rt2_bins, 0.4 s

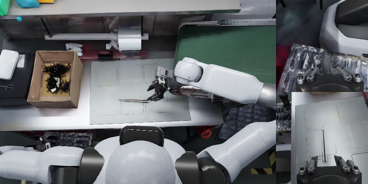R 354 -36 97, 1 45 -89, 100 -5 -1, 47. L 90 392 -295, 11 -50 -86, -98 -20 0, 22. Camera -18 10 1116, 35 0 -94, 4 -100 1

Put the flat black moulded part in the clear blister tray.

0 128 131 117 116 126 131 123 134 130 102 128 128 128 255
